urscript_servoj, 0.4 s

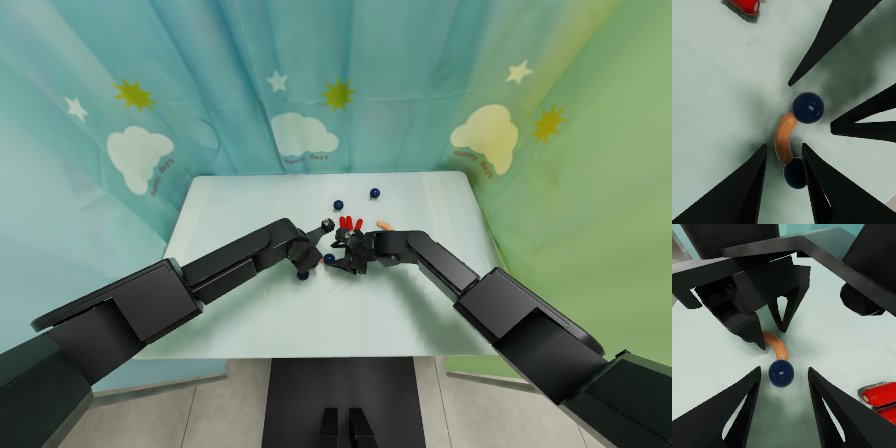R joints -17 15 41 -72 -10 47 15, 459 34 44, 12 82 -56, 99 -16 -1, 52. L joints 23 -28 -60 89 38 -1 -68, 449 98 35, 8 -19 -98, -78 -62 5, 39. Torso joints 20. Base. Camera 219 25 629, 50 0 -87, 0 -100 0
servoj([-0.3025, 0.2634, 0.7208, -1.2487, -0.1661, 0.8186, 0.2619]) # right
rq_move(122) # right
servoj([0.4098, -0.4960, -1.0540, 1.5620, 0.6602, -0.0259, -1.1792]) # left
rq_move(156) # left
set_torso([0.020])
set_base([0.000, 0.000, 0.0000])

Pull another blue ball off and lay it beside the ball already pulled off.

servoj([-0.3134, 0.2270, 0.7498, -1.1639, -0.1138, 0.7919, 0.1979]) # right
rq_move(135) # right
servoj([0.4368, -0.4384, -1.0892, 1.4673, 0.6571, -0.0229, -1.2450]) # left
rq_move(174) # left
set_base([0.000, 0.000, 0.0002])
